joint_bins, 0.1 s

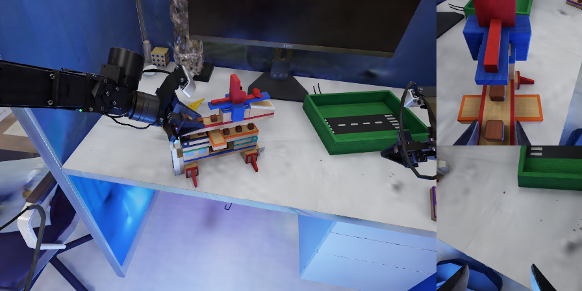R joints -25 70 57 -49 -27 -29, 297 -343 170, 54 25 -81, 25 -96 -13, 53. L joints -17 105 71 -8 43 36, 406 43 149, 27 -84 -48, -95 -30 -2, 31. Camera -57 8 536, 71 -2 -71, 0 -100 3

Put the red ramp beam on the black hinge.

128 128 128 128 128 128 155 128 129 129 127 129 127 0
